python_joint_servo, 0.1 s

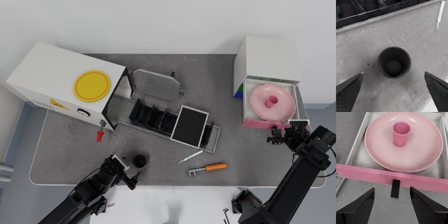R joints -44 65 63 -50 -31 -35, 271 -438 226, 70 1 -72, 2 -100 1, 48. L joints -41 26 19 -37 -1 0, 154 164 91, 52 -48 -71, -67 -74 1, 86. Camera -3 3 982, 42 0 -91, 0 -100 0
right.servo_j([-0.767, 1.138, 1.091, -0.881, -0.546, -0.606])
right.gripper.move(0.048)
left.servo_j([-0.719, 0.447, 0.333, -0.645, -0.012, 0.006])
left.gripper.move(0.086)

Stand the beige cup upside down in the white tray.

right.servo_j([-0.781, 1.085, 1.045, -0.845, -0.532, -0.553])
left.gripper.move(0.087)
